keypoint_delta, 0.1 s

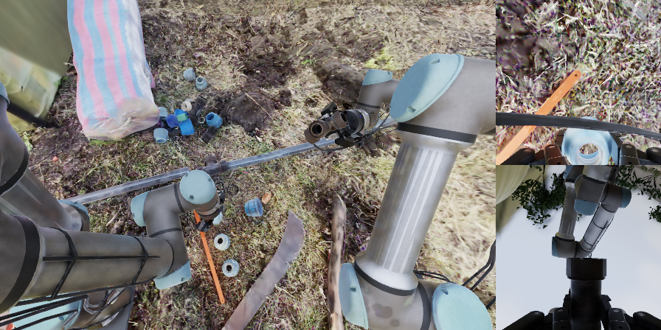R 201 544 357, -68 -55 -48, 40 27 -88, 34. L -117 841 195, 1 100 1, 45 -1 89, 52. Camera 872, 0 91 42, 100 0 0

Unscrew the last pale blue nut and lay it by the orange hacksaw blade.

R500500500513509470486491530 L498501500482501463518499535
